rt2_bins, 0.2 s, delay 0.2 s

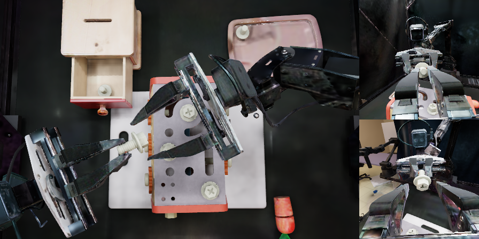R 23 53 292, -45 89 1, 89 45 2, 47. L 7 89 301, 41 -86 30, -90 -43 0, 10. Camera 1 4 698, 12 1 -99, 0 -100 -1

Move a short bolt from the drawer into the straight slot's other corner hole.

0 128 128 127 129 127 129 74 128 128 128 128 128 128 255
